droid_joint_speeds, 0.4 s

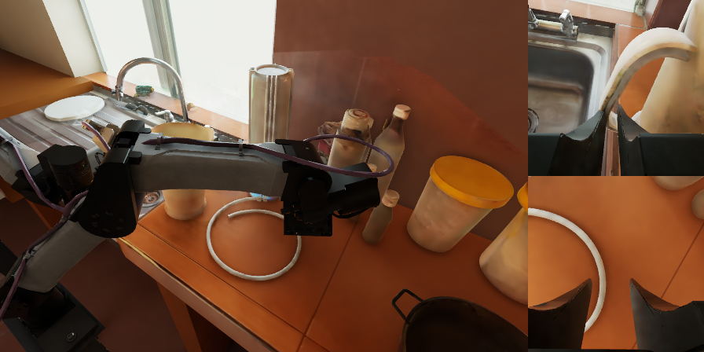R joints -50 137 129 -66 -37 -73, 393 -577 54, 60 22 -77, 45 -89 10, 42. L joints -69 124 74 42 -69 -18, 326 -191 85, 100 0 -6, 1 -98 17, 11. Camera 28 -679 501, 66 39 -64, 53 -84 4

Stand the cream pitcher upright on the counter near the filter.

[0.00, 0.00, 0.01, -0.02, 0.01, 0.00, 0.52, 0.00, 0.05, -0.02, 0.05, 0.00, -0.02, 1.00]
